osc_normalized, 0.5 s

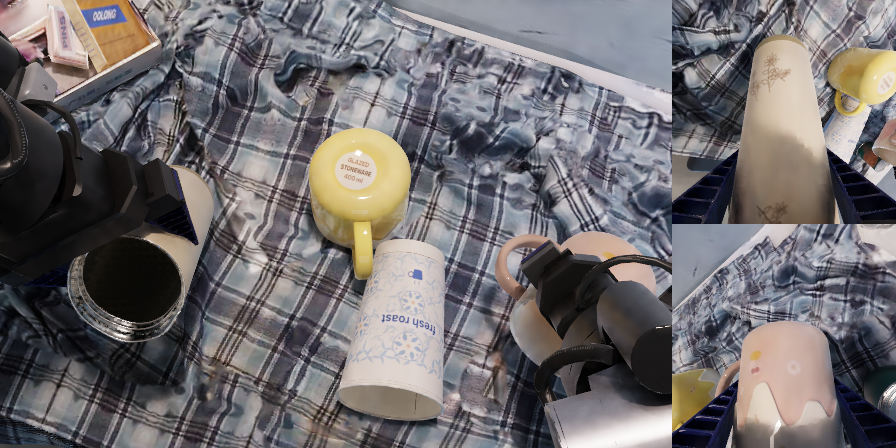R 398 -156 88, 55 -1 -83, -54 -76 -35, 83. L 355 185 135, 10 -36 -93, 47 -80 36, 79. Camera 142 -5 871, 34 7 -94, 19 -98 0

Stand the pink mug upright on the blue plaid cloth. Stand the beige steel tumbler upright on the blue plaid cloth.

[0.015, -0.022, 0.046, 0.397, 0.116, -0.407, -0.18, -0.096, 0.010, 0.011, -0.149, 0.494, 0.230, -0.10]
